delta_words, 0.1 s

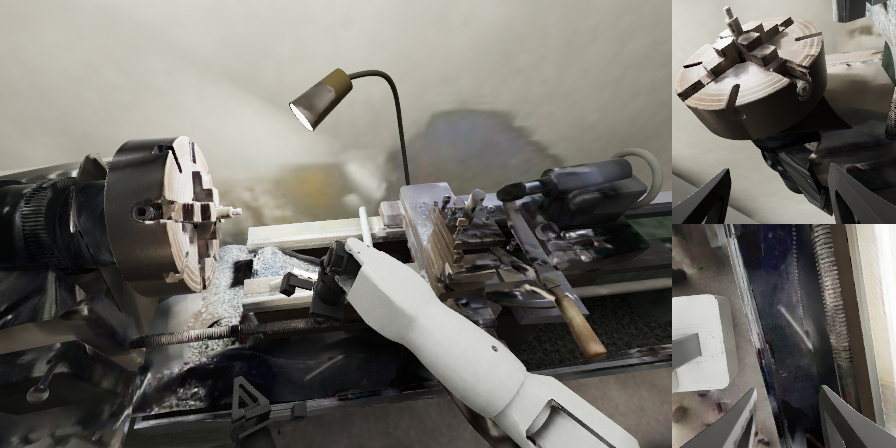R -35 692 374, -27 96 0, 10 3 99, 39. L -187 690 211, -48 -8 88, -27 96 -6, 61. Base. Camera 787, 0 73 69, 100 0 0

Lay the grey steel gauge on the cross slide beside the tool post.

R right 0 tipaway 0 open 1 L tipaway 0 open 1 B506508494
